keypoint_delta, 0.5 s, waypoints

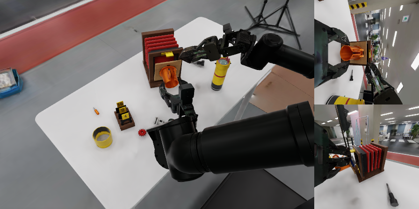R 103 611 762, -83 50 25, 48 87 -14, 0. L 57 687 693, -24 10 97, 97 0 24, 62. Camera 789, 0 77 63, 100 0 0

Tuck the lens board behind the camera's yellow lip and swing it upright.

R501500502497495501501503500 L498496517460499490541500510
